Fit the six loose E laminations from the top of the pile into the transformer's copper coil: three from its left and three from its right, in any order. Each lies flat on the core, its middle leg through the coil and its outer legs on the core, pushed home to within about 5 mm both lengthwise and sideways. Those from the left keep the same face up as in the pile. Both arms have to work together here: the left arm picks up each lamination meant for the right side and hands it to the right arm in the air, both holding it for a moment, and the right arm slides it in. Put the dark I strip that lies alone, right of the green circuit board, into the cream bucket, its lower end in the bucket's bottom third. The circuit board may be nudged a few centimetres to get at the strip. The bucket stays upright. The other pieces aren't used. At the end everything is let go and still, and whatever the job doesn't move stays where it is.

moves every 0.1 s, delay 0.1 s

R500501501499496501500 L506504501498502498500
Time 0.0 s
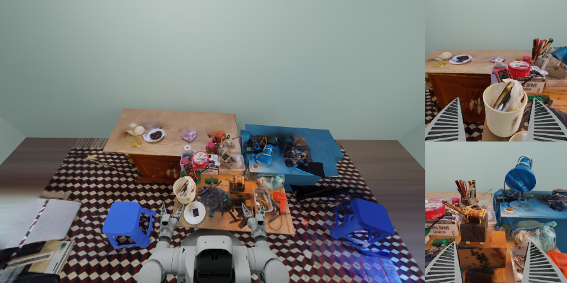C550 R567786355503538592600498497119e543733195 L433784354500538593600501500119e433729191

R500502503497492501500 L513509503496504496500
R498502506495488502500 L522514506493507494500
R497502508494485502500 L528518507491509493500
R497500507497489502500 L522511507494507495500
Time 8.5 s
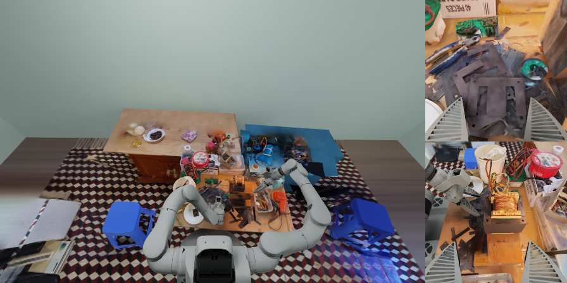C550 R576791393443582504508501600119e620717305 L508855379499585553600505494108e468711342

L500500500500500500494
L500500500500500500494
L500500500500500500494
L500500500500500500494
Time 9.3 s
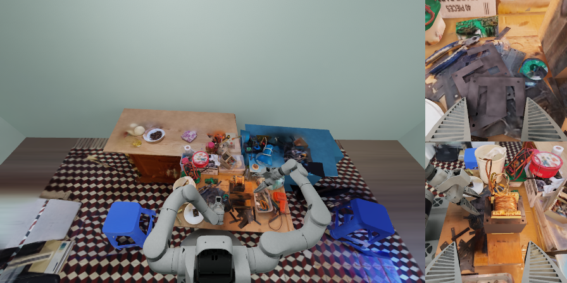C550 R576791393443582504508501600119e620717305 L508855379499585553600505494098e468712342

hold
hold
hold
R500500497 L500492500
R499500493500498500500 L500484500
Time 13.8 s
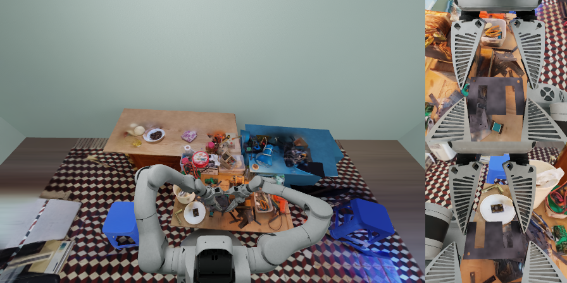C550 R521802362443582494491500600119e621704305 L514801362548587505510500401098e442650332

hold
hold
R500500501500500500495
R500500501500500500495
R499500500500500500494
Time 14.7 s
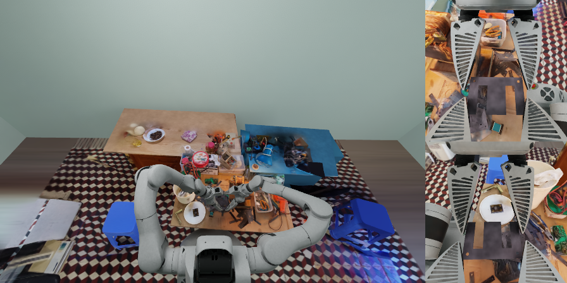C550 R521802363443582495491500600106e621704305 L514801362548587505510500401098e442650332

R500500500500500500494
R500500500500500500494
R500500500500500500494
R500500500500500500495
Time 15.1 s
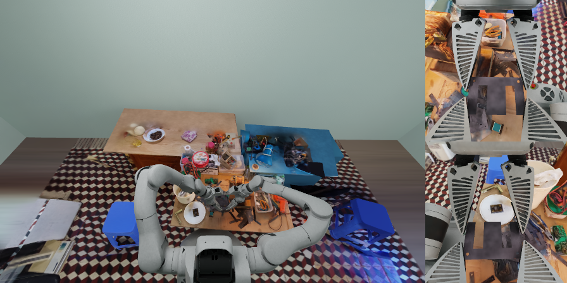C550 R521802363443582495491500600100e621704305 L514801362548587505510500401098e442650332

R500500500500500500495
R500500500500500500507
hold
hold
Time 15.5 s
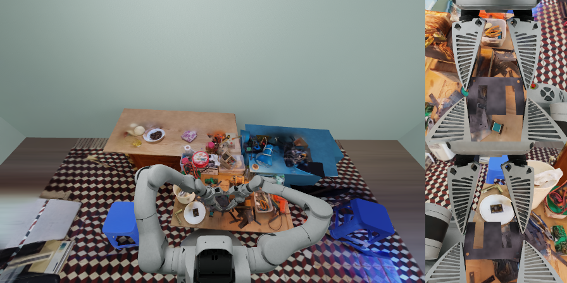C550 R521802363443582495491500600100e621704305 L514801362548587505510500401098e442650332

hold
L500500500500500500516
L500500500500500500516
L500500500500500500510
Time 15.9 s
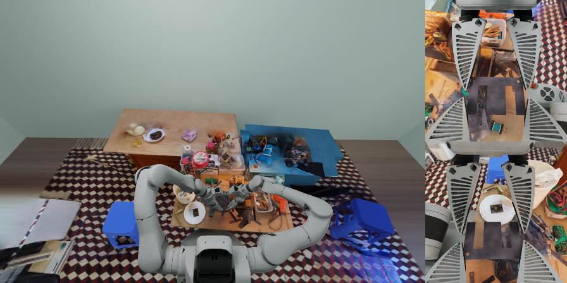C550 R521802363443582495491500600100e621704305 L514801362548587505510500401107e442650332

hold
hold
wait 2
R506499500 L493496500
R511498500 L486491499
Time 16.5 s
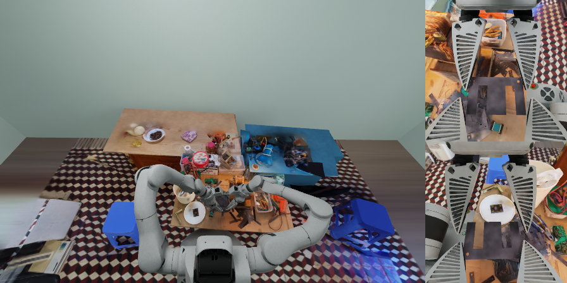C550 R521802363443582495491500600100e621704305 L514801362548587505510500401113e442650332

R524497501500498500500 L480489501500497500500
R534496500 L479489502501495500500
R537495502500498500500 L488500506501490500500e478502499
R537495502499498500500 L498511510502485499500e482512508
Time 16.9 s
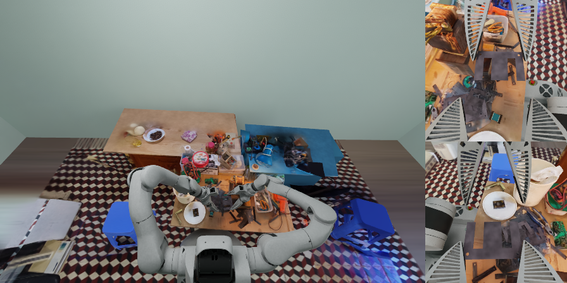C550 R531800362443582492488501599100e623705300 L506799362547588508516501401113e437647330

R525498502 L499513503500488499500
R526498501500499499500 L501515500499489500500
R533496499500497499500 L503518506500485499500
R525497501 L502516502500489499500e496517511
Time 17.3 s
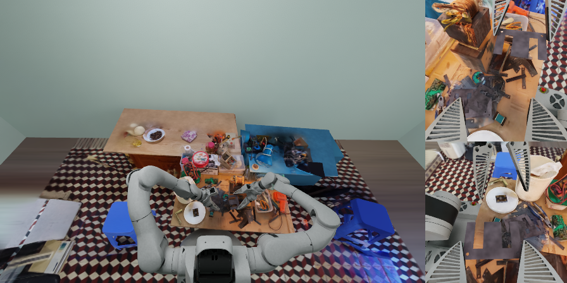C550 R543798363443582490485502599100e624706296 L506804365545587519535502406113e433652333

R525498502500499500500 L503516501500489500500e496519512
R533497501499498500500e501494497 L501520505500484500500
R525498502e500492499 L500517500499489500500
R523492511 L502517501499488499500
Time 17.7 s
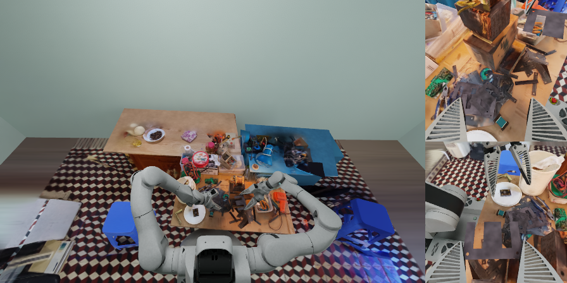C550 R553798362443581487483504598100e625706294 L506810368541587527550504414113e432659337

R529493511 L502521507501483499500
R533497514500502499500 L503526505500481500500
R531498518500503499500 L503527502500481500500
R518499510e498490509 L502517501500490500500e503525509
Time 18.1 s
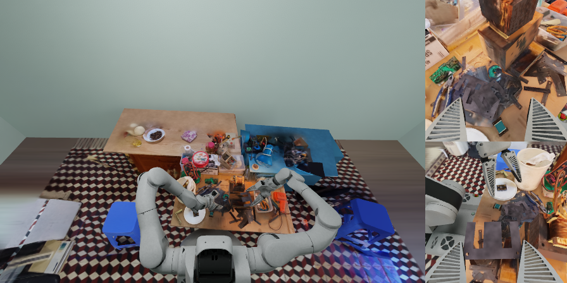C550 R564795367444582488483503599100e624705295 L507817370534587536568504427113e435669342

R516501513499503500500e497488512 L502517500499490499500e503525508
R522495527501505500500 L500520508501484500500
R517499518501504499500 L501516504500488500500
R514503516500504499500 L502518502500488499500
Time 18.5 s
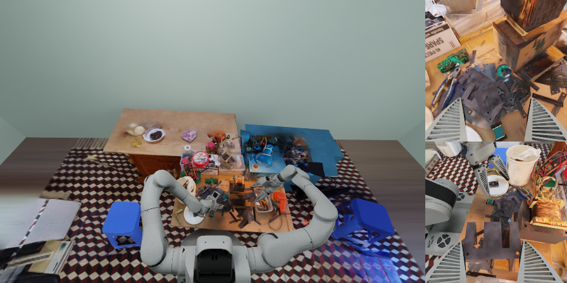C550 R573794375443582492489503599100e623701301 L507825372526586544582505443113e439681346

R517502525500505500500e493495521 L501521508501483500500
R513504530499506500500e490496526 L502527505500481500500e529533503
R509507531499506499500 L502527504500482499500e533530501
R503506518500503499500 L503515503501490499500
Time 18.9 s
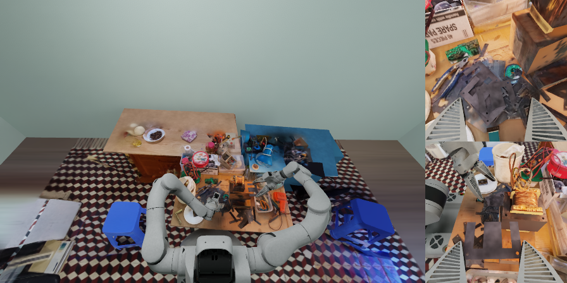C550 R578794384442581496497503600100e621700307 L507832375516586549592505461113e445691348

R499507513499502499500 L502512502501491500500
R496505518500503500500 L500513505501489501500e523512497
R496506517499504499500 L501514503500490500500e526509495
R497506513499503499500 L503510504501493499500
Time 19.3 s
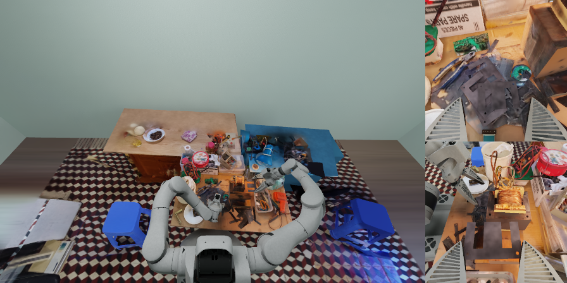C550 R577796394442582499502503600100e617702314 L507839377507585551597505478113e454699347

R498503509 L502505503501496500500
R499504507500502500500 L500506501500496500500e518500495
R498503507 L501506503500495500500e521498494
R498502507 L503501507502496500500
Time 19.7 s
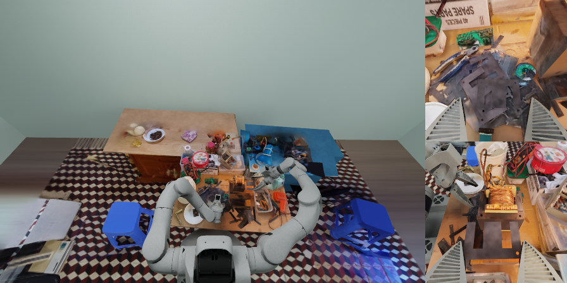C550 R576797397443582500505503600100e616703317 L507843376503586551599505486113e460701346

R499502505e496496506 L502501506502497500500
R499502504500501500500e497495505 L500503503501497500500
R499500506 L500504502500496500500e513499495
R499500506500501500500 L500504502500496500500e514499495
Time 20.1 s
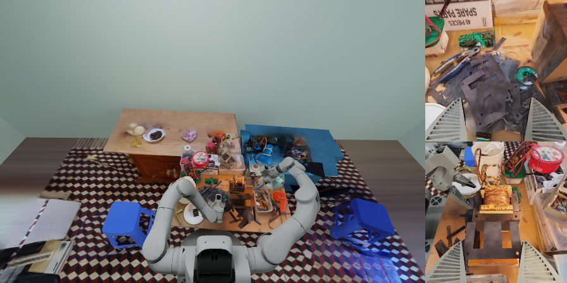C550 R576798399443582501506503600100e614702319 L508843378501585553599505489113e463701345

R500502505 L503500506502498499500
R500502502 L500500505
L499501502
L500500502
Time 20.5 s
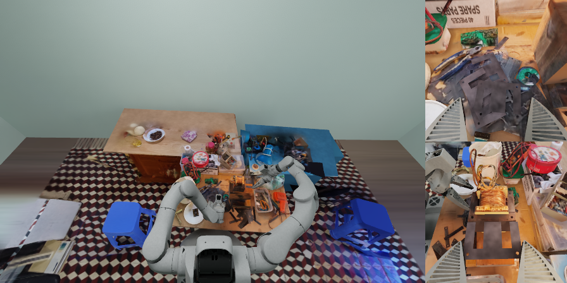C550 R576798401443582501507503600100e613703320 L508845378500585553600505493113e467702344

L500500502
hold
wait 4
R499499500500501500500
hold
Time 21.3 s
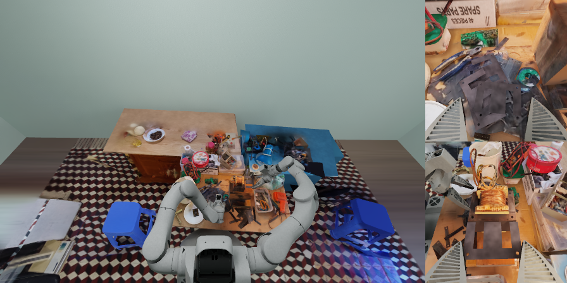C550 R575798401442582501507504600100e613703320 L508845379500585553600505493113e467702344

R500499501
R500500500501501499500
R499500500e502491497
R498499499
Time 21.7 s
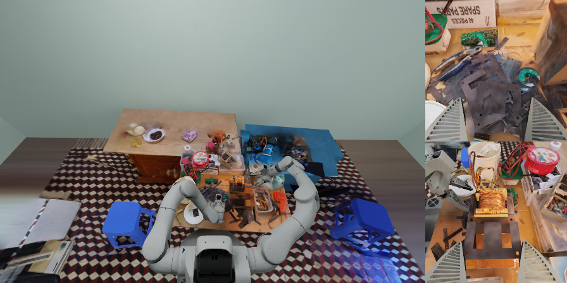C550 R574797402442582502508503600100e614702319 L508845379500585553600505493113e467702344

R494497502
R494498502
R495500500
R494500500
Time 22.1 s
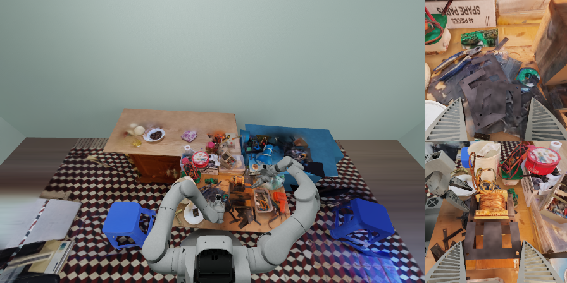C550 R573797402443582503508502600100e614700319 L508845379500585553600505493113e467702344

R494500500
R495501500
R495501500
R495501500
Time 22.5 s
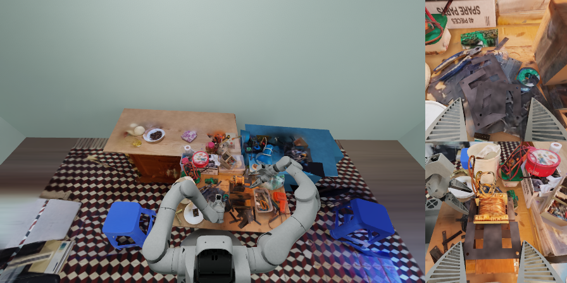C550 R571797402443582503508502600100e614699319 L508845379500585553600505493113e467702344

R495500500
R495501500
R494501500
R493501500
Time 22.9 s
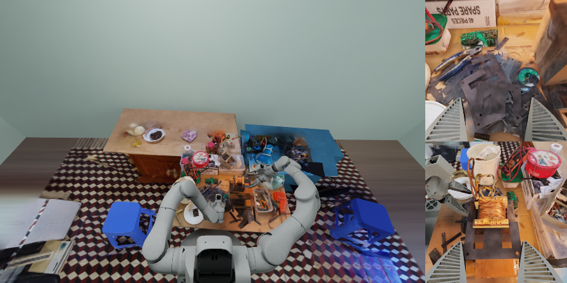C550 R568797402443582503508502600100e614698320 L508845379500585553600505493113e467702344

R493501500
R493501500e498492503
R492501500e498491503
R489497502 L501505501500502501500
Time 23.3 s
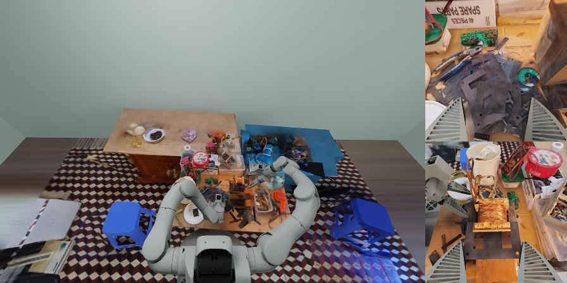C550 R566798402443582503509503600100e613697320 L508845379500585553600505493113e467702344

R490498501 L501511502500504501500
R493500500 L502515501500506501500
R494501500 L503515501500506501500
R495501500 L503513501499505501500
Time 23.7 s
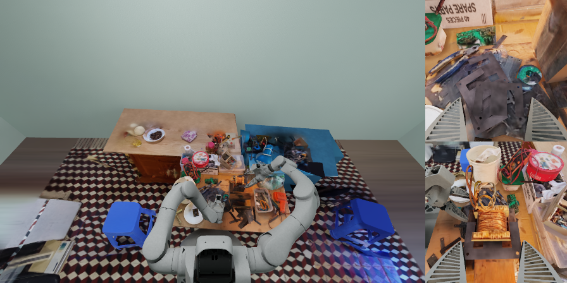C550 R562797403443582503508502600100e612695321 L508849380501584554599506488113e467704343

R497500500 L502507500
R495500500 L501505499
R493500500 L501506499
R495500500 L502505499
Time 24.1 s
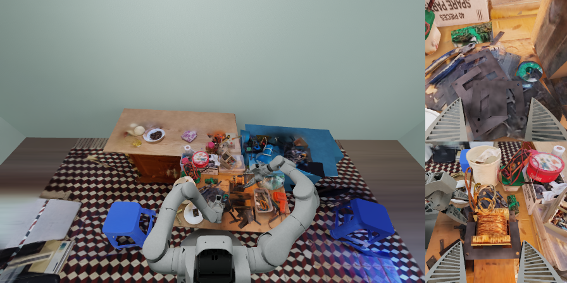C550 R560797403443582503508502600100e612695322 L508852380502585553599506485113e468706343

R496500500 L502505499
R496501500 L501505499
R495501499 L501505499
R497500499 L502503499
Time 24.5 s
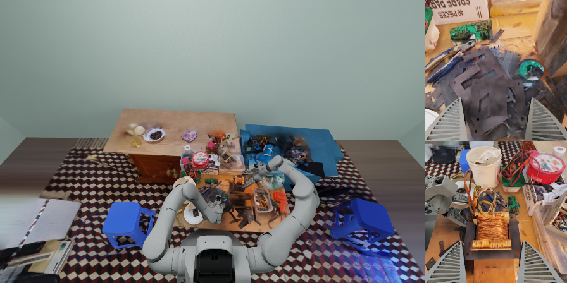C550 R558797403443582503508502600100e612694322 L508854380502585553599506485113e468708343

R497501499 L502504499
R497502499 L501505499
R497501499 L501504499
L502501499
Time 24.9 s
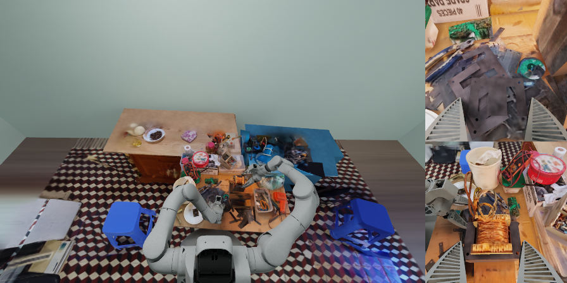C550 R557797403443582503508502600100e612694322 L508856380502585553599506485113e468709342

hold
hold
hold
R500500500500500500520 L501500499500501500495
R500500500500500500520 L501500500500500500495
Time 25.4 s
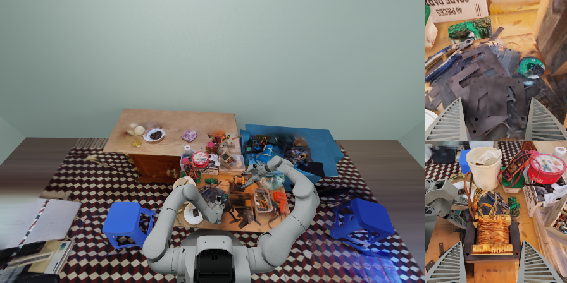C550 R557797403443582503508502600104e612694322 L509856380502585553599506485112e469710342

R500500500500500500511 L500500500500500500494
L500500499500500500494
L500500499500500500494
L500500500500500500494
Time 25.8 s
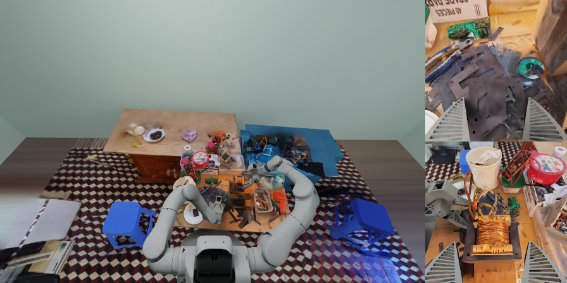C550 R557797403443582503508502600118e612694322 L509856380503585553599506485102e469710342

L500500500500500500494
L500500500500500500494
L500500500500500500495
L500500500500500500495
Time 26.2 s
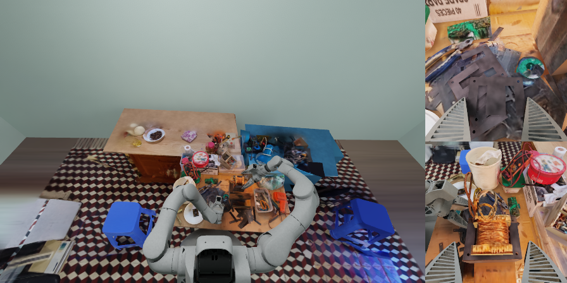C550 R557797403443582503508502600118e612694322 L509856380503585553599506485099e469710342

L500500500500500500507
hold
hold
hold
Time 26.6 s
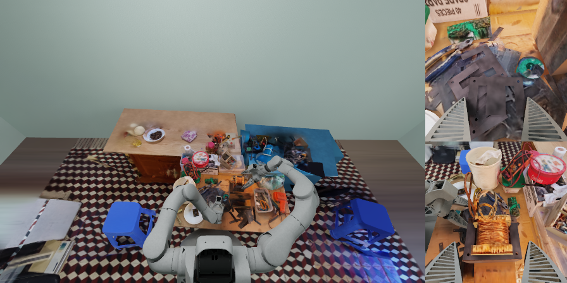C550 R557797403443582503508502600118e612694322 L509856380503585553599506485099e468709342

R504499499 L500493500
R508497499 L500486500
R516493497 L499475502501501500500
R522491496 L498468503501503500500
R528491490 L499469501500509499500
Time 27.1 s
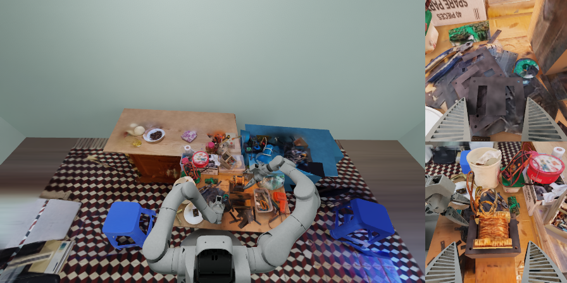C550 R560795402442582503508503600118e613694320 L509850378504585552598506483099e467704343

R531491484 L499474500500514499500
R520494489 L496485501500509500500
R515495485501498500500 L498485500500511501500
R518495475501496500500 L499482495500517500500
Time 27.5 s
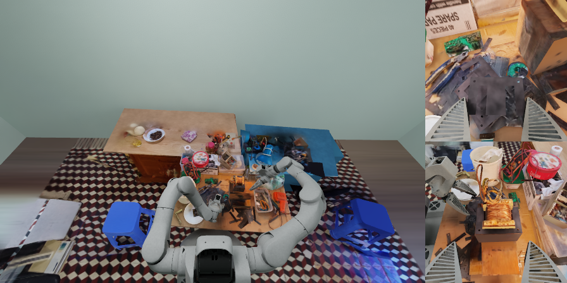C550 R570793397443582503508502600118e617693315 L509842377513586550594505467099e464693345

R510495469501495500500 L498479496500518500500
R500496467501493500500e513506473 L498478496500518500500
R493496467501492501500e511509475 L498478496500518500500
R491499466500492501500 L498479497500517500500e485473497
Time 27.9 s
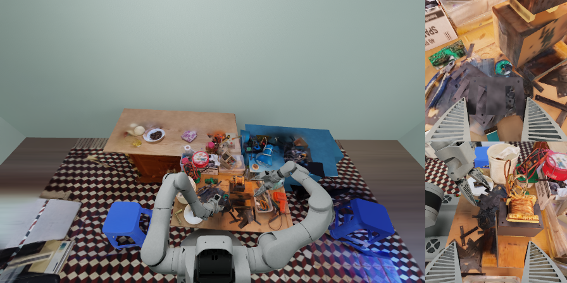C550 R573792384443582498499502600118e621693306 L510835373526586544582504443099e460683344

R494500477500494500500 L498485500500510501500e486483499
R490499480501495501500 L496486499500510501500
R486501473501494500500 L500482494499516500500
R479501476501495500500 L497479495499518500500
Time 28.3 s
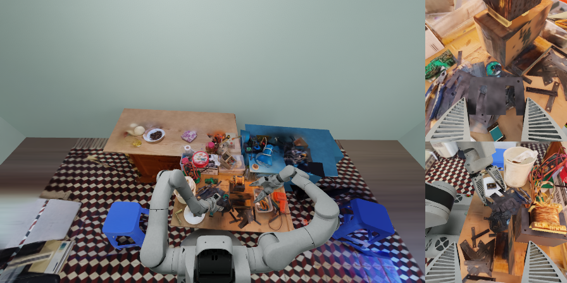C550 R569793373443582493490502600118e623694300 L510829370534586537569504428099e456674343

R474500483501496500500 L497478497500518500500
R471503488 L498479497500518500500e482478494
R468504491e501506495 L498479496500518500500e479480494
R467506494501500500500e500506498 L497479499500516500500
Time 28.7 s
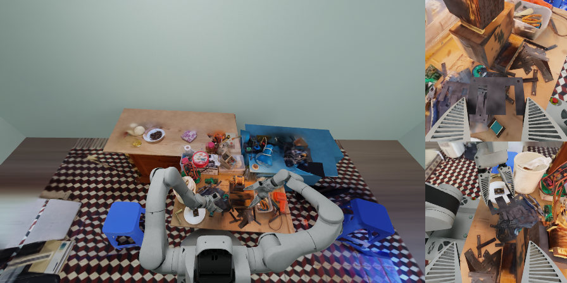C550 R558793366443582491486501599118e624694296 L510821365543587524546502411099e452665340

R465507497501502500500 L497480499500516500500
R477506497 L498486502501511500500
R475503498 L498486502501510500500e483491497
R468504499500502500500 L499483497500513500500e479489496
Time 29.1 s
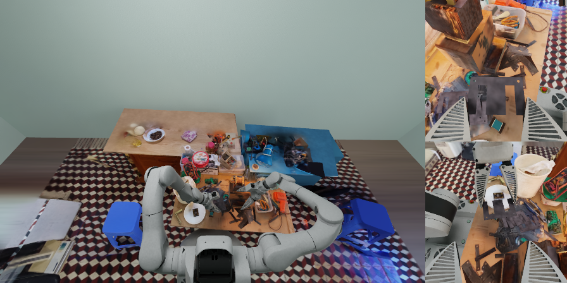C550 R546795365443582493488500599118e624695297 L510815363548587514526502403099e449659337

R476505497e498503507 L498486501500509500500
R477505497e498504508 L504482503500506500500
R474508497500501500500 L508477501500505500500
R481507495 L506482503501503500500e489490494
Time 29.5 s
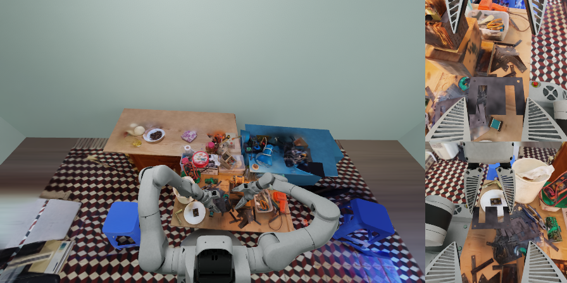C550 R535797365443582495490500600118e623694301 L511809361549587507513501401099e444655336

R485505497 L506485503e487492495
R485504499 L506485502
R486504498 L506485501
R488504498 L503491501
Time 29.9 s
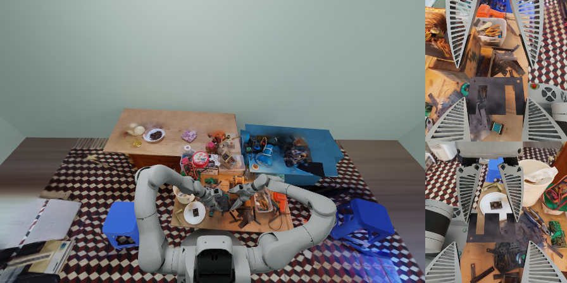C550 R528799364443582495491500600118e622694304 L514803362549587506511501401099e442652333

R490504499 L500496501
R492504499 Le494501501
R493503499 Le493501501
R495502499
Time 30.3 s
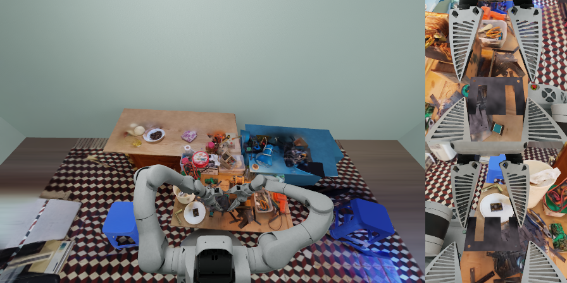C550 R525800363443582494491500600118e621693307 L514801362549587507511502401099e441650332

R496501500
R495501500
R494501500
R494501500
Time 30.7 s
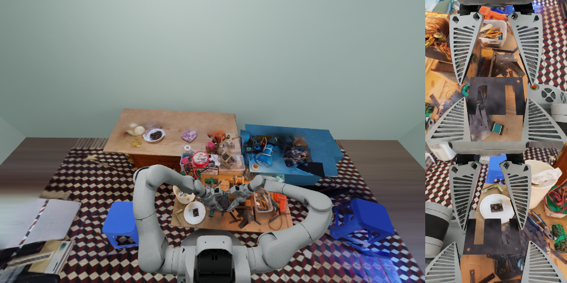C550 R523801363443582494490500600118e620693308 L514801362549587506511501401099e440651332

R496501500
R498501500
hold
hold
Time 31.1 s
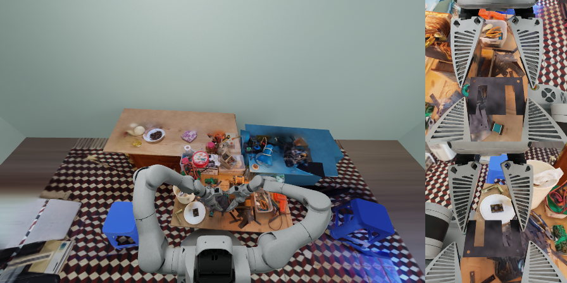C550 R522802363443582494490500600118e620693309 L514801362549587507511501401099e440651333

R498499501
R498499501
hold
hold
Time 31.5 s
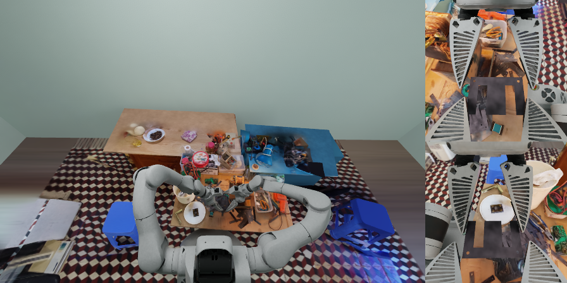C550 R522802363443582494490500600118e620693309 L514801362549587507511501401099e440651333

hold
R500500500500501500495
R500500500500501500495
R501499500500500500494
R501499501500500500494
R501500501500500500494
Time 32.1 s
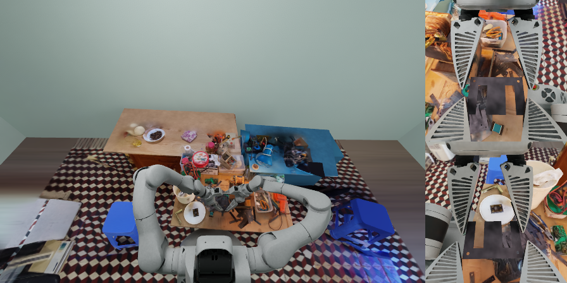C550 R522802363443582495491500600112e620693309 L514801362549587507511501401099e440651333

R500500500500500500494
R500500499500500500494
R500500499500500500494
R500500500500500500494
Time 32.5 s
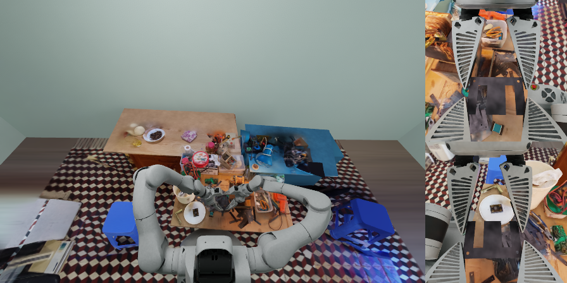C550 R522801363443582495491500600101e620693309 L514801362549587507511501401099e440651333

R500500500500500500494
R500500500500500500495
R500500500500500500495
R500500500500500500507
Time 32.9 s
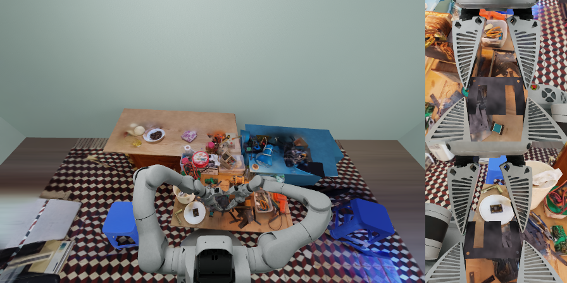C550 R522801363443582495491500600100e620693309 L514801362549587507511501401099e440651333

hold
hold
hold
L501500500500500500515
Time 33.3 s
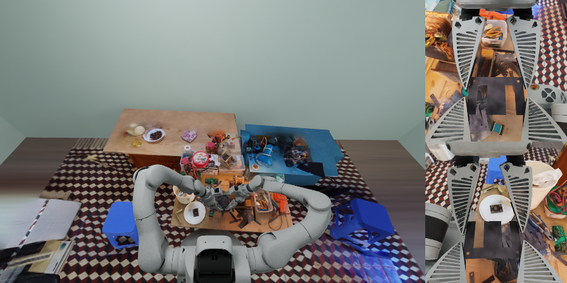C550 R522801363443582495491500600100e620693309 L514801362549587507511501401099e440651333

L501500500500500500515
L500501500500500500509
hold
hold
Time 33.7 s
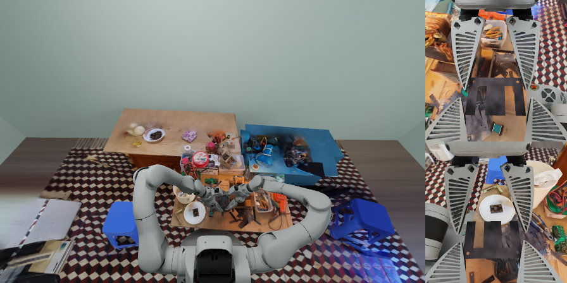C550 R522801363443582495491500600100e620693309 L514801362549587506511501401113e440651333

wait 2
R510499500 L496497501
R519497500500498500500 L492495500
R529495502 L488491500
R534494503501498499500 L485489500
